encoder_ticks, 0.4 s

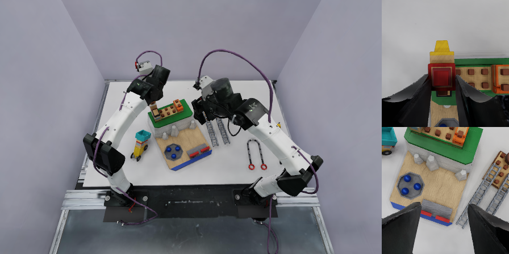R joints 43 83 98 -52 -1 0, 274 -41 326, 58 56 -59, 69 -72 1, 56. L joints -27 101 108 -60 -39 -40, 404 187 273, 71 34 -62, 43 -90 1, 31. Camera -173 14 950, 51 -2 -86, -1 -100 1
2535,2996,3163,1460,2037,2045,56,1736,3192,3274,1371,1600,1592,31

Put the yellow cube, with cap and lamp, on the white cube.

2535,2996,3163,1460,2037,2045,55,1735,3216,3263,1354,1611,1589,17
